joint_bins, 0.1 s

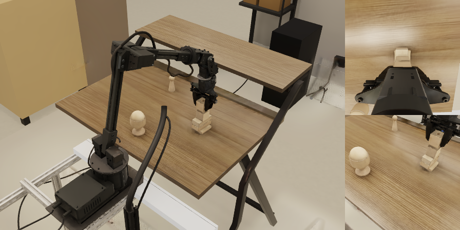R joints -8 15 7 2 67 -4, 340 -48 94, 2 0 -100, -9 -100 0, 31. Camera -478 -615 792, 61 52 -60, 64 -77 0

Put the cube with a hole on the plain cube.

128 128 128 128 128 128 98
